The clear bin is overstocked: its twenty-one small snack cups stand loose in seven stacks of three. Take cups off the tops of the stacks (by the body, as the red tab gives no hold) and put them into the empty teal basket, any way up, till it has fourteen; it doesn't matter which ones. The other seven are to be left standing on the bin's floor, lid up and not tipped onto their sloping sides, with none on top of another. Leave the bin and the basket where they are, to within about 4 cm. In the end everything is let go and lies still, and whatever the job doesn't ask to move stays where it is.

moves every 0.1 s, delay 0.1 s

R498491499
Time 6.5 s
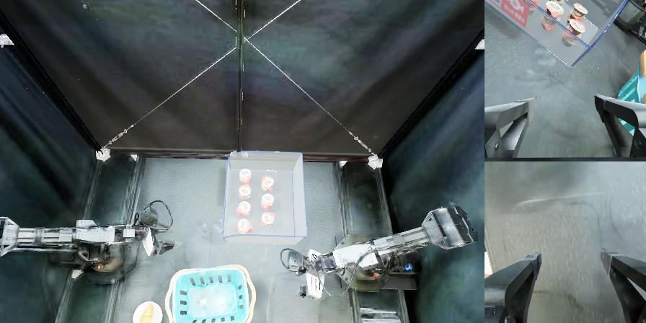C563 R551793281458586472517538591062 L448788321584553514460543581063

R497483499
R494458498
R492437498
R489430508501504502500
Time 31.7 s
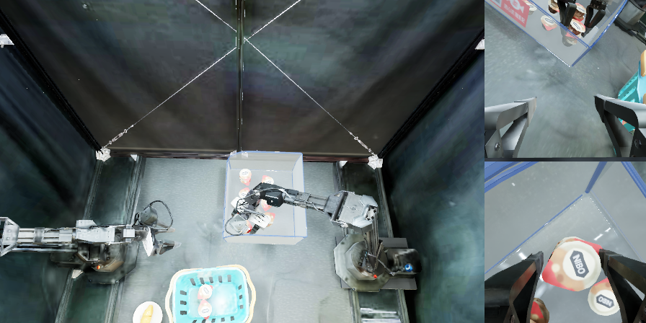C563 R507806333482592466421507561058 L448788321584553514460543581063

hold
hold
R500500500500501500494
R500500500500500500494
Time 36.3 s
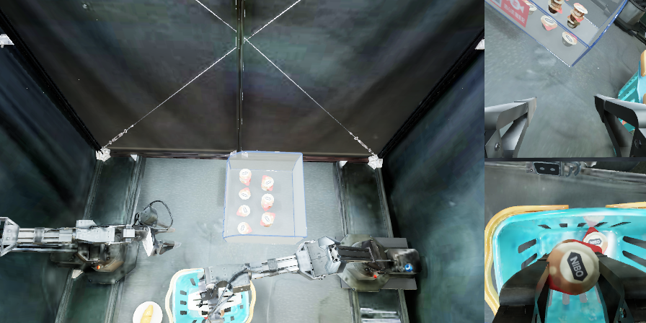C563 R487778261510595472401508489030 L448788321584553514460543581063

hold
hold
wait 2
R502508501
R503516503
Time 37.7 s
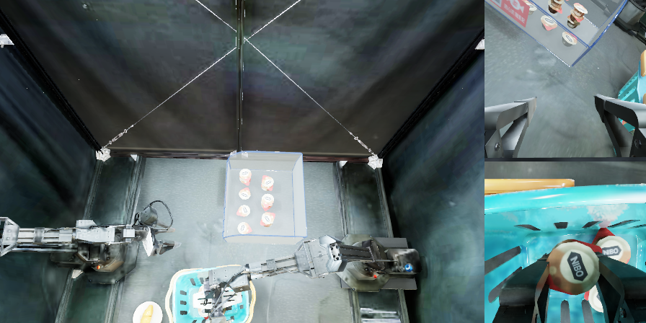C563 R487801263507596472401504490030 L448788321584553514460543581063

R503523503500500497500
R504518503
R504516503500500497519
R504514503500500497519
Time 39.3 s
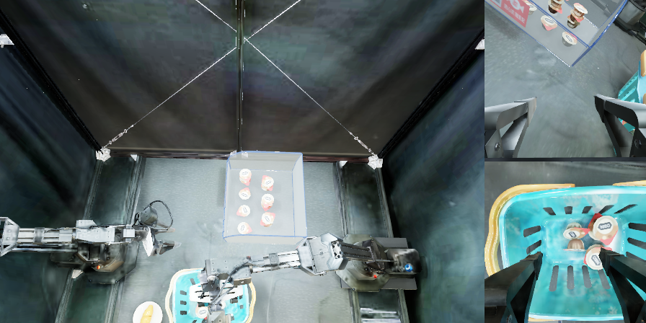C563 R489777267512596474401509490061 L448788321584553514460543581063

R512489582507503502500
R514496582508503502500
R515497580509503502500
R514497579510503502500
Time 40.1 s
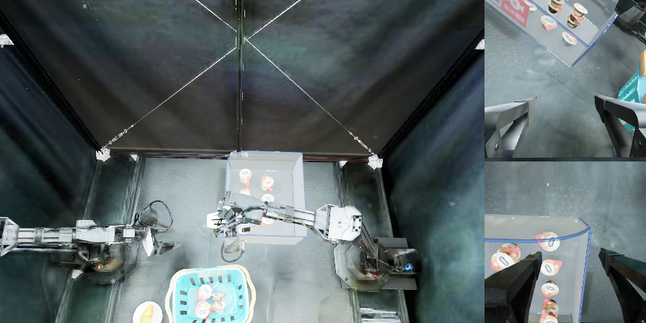C563 R498774326508599493400508497061 L448788321584553514460543581063

R514498581509503501500
R514499581509503501500
R512501581509503501500
R511502581509502501500
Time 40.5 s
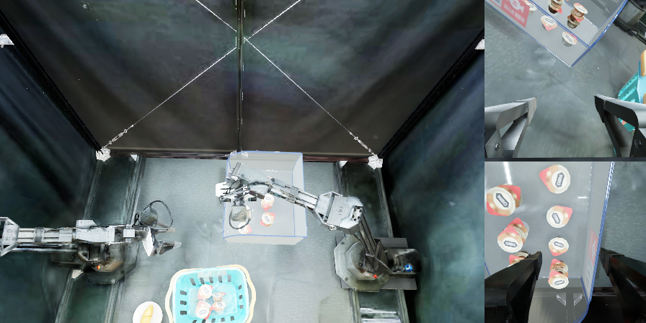C563 R503774351507600501400507501061 L448788321584553514460543581063

R512511578508502501500
R513521574507502500500
R509534557506502500500
R505544543504501500500
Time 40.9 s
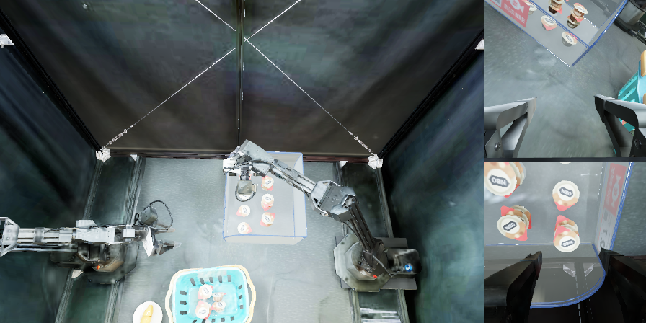C563 R509780380507599510400507504061 L448788321584553514460543581063

R500538523
R498532510
R499518504
R500508502
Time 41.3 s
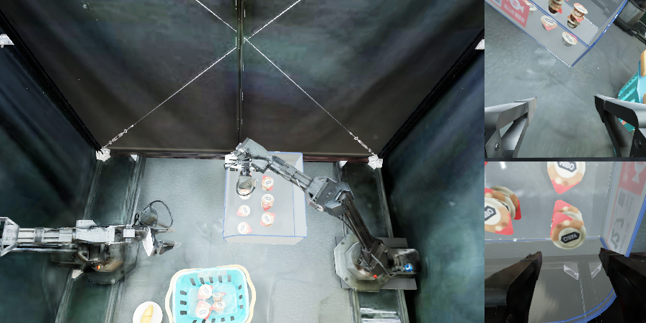C563 R509791389506599513400506505061 L448788321584553514460543581063

R501503501
R502503501
R501502500
R502502501
R501502500
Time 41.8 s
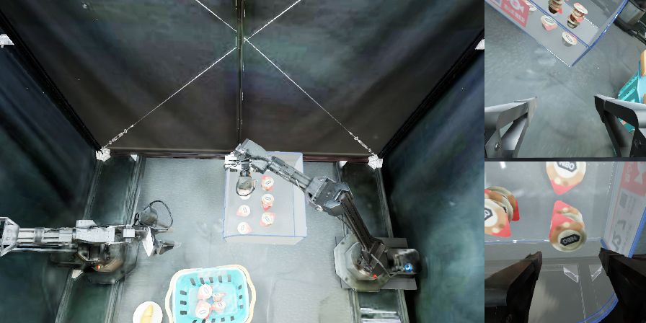C563 R509792389507599513400506505061 L448788321584553514460543581063

hold
hold
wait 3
R501507497
R502515493500498500500
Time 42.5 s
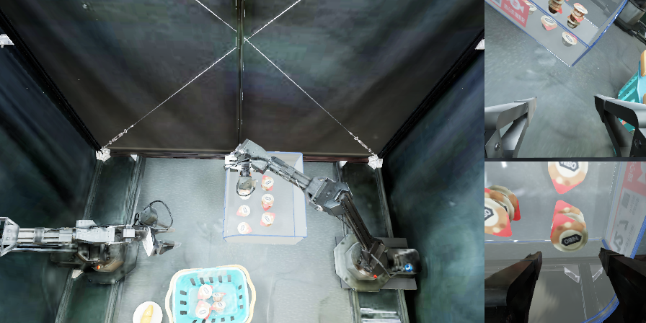C563 R509793389507599513400507505061 L448788321584553514460543581063

R501525493
R499529494501497502500
R496524497501498502500
R495519498
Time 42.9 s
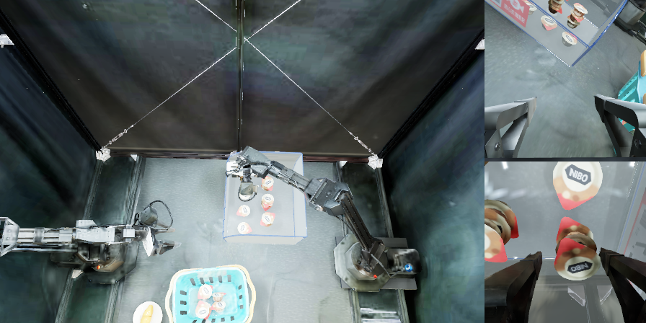C563 R510804388508599513400507503061 L448788321584553514460543581063

R496511499
R497506498
R497501497
R497500497
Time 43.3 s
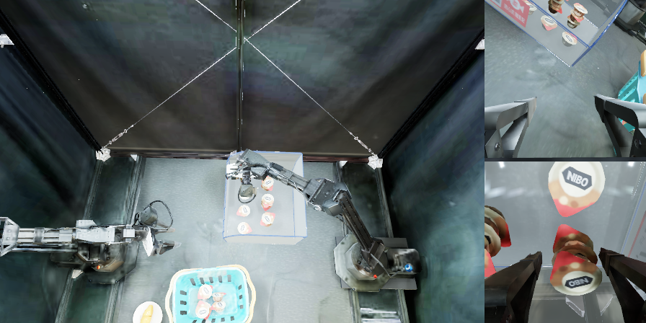C563 R510807388507599513400507503061 L448788321584553514460543581063

R497500497501499500494
R498500498500500500494
R499500499500500500488
R501500501500500500488
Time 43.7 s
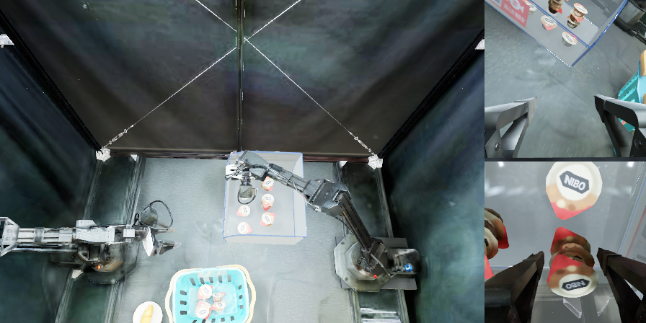C563 R509808387507599513400507502054 L448788321584553514460543581063

R500500501500500501488
R501500501500501500488
R499491501500500500488
R498482502500500500488
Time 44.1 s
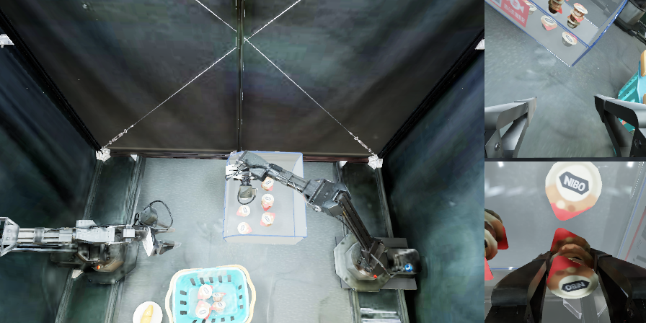C563 R509808387507599513400507502037 L448788321584553514460543581063

R495458504501500501488
R495439504501500502488
R495426497501499503488
R495419489501499504494
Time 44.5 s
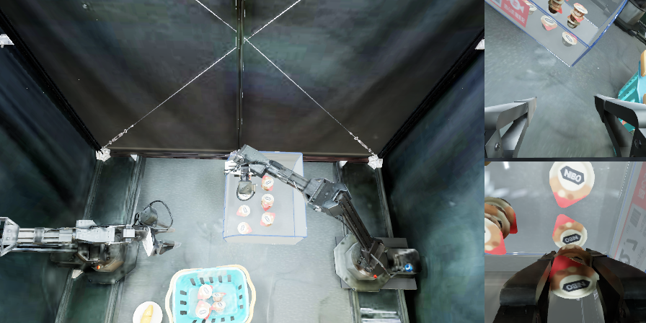C563 R509797387509599512400509502030 L448788321584553514460543581063

R492431468501499504494
R488446448501498504494
R483465431500497504504
R484479423499497504500
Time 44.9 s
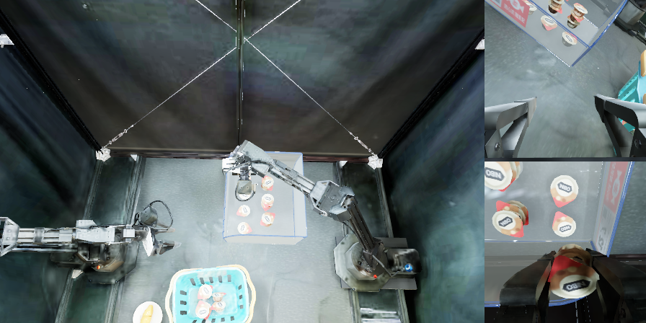C563 R507778376507599512400506501030 L448788321584553514460543581063

R484487423499497504500
R485489424498498503500
R485490425498498503500
R485490425498498503500
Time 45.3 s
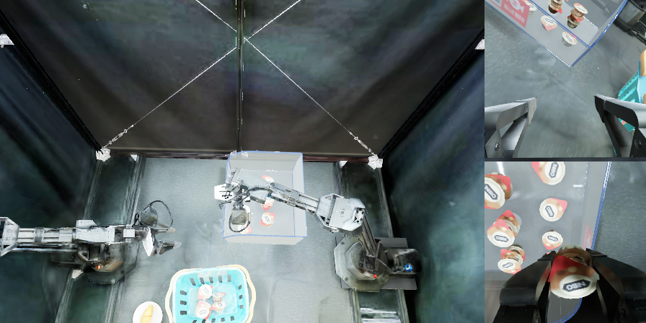C563 R501775349504599510400505498030 L448788321584553514460543581063

R485490424498497504500
R485490424498497504500
R485492424498498504500
R486495424498498503500
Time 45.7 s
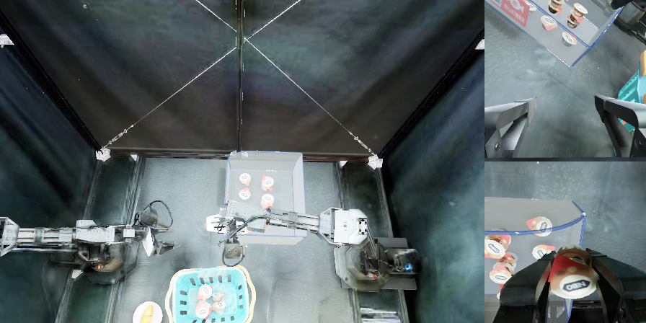C563 R495774322502600507400502496030 L448788321584553514460543581063

R485498425498498504500
R483503425498497503500
R483508432499498503500
R484510439499498502500
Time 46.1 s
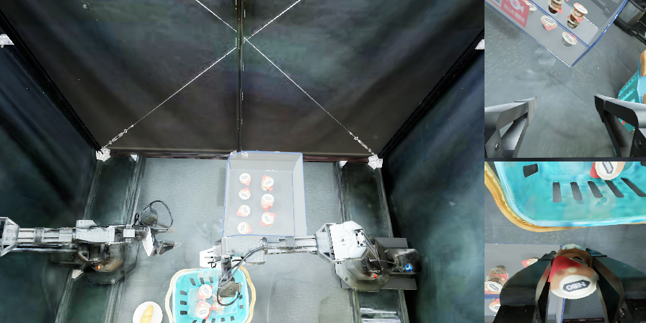C563 R491775296500600506400500493030 L448788321584553514460543581063

R487507458
R489504472
R493500487
R495498496
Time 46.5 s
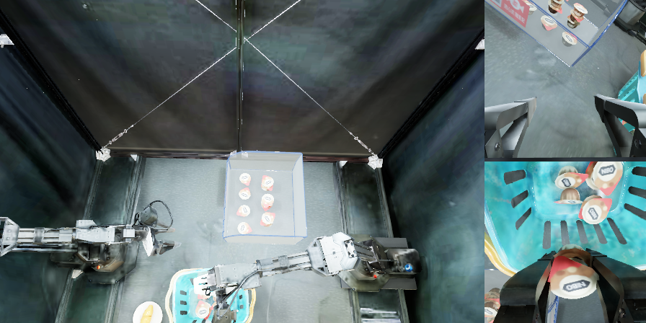C563 R487779281499600505400500491030 L448788321584553514460543581063

R496496499
R496496499
R496497499
R496496499
R497497499
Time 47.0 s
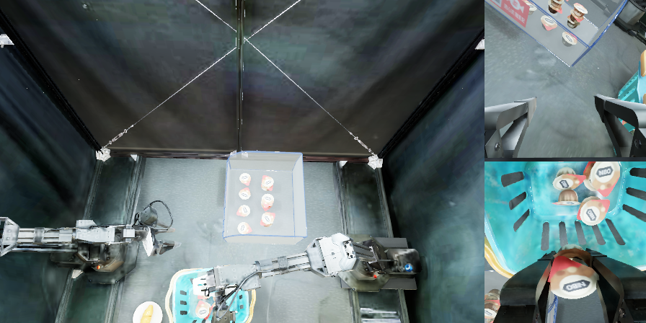C563 R487778281499600505400499491030 L448788321584553514460543581063

R499498500
hold
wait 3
R500506500
R501513499
